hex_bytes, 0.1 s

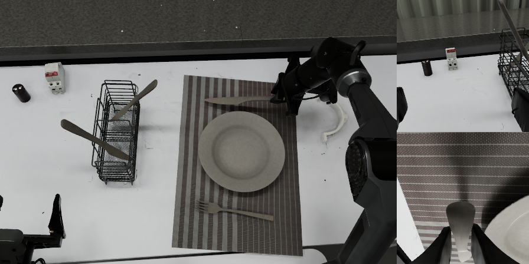R 228 772 454, -28 95 15, -10 13 -99, 17. L -287 699 168, -1 16 99, 99 10 0, 100. Camera 864, 4 91 42, 100 -5 0

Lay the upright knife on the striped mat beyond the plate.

81680A838800800800FFF800800800800800800000
